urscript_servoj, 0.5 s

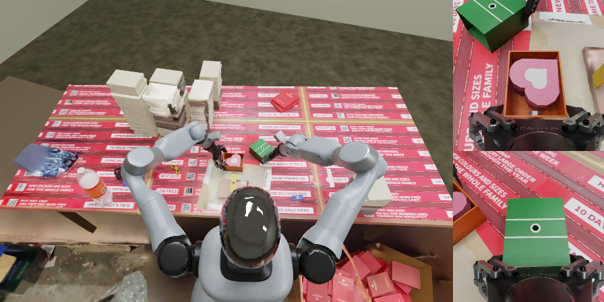R joints -125 -59 61 85 111 -18 -11, 616 -144 20, 37 34 -86, 68 -74 0, 100. L joints 142 58 -90 -68 -55 11 55, 568 74 23, -3 -50 -87, -100 6 0, 101. Camera -154 36 1192, 56 3 -83, 3 -100 -2
servoj([-2.1780, -1.0251, 1.0663, 1.4778, 1.9335, -0.3114, -0.1855]) # right
rq_move(2) # right
servoj([2.4764, 1.0094, -1.5683, -1.1936, -0.9641, 0.1935, 0.9560]) # left
rq_move(1) # left

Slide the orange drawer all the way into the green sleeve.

servoj([-2.1767, -1.0318, 1.0684, 1.4768, 1.9331, -0.3176, -0.1765]) # right
rq_move(104) # right
servoj([2.4761, 1.0064, -1.5685, -1.1989, -0.9695, 0.1998, 0.9477]) # left
rq_move(104) # left
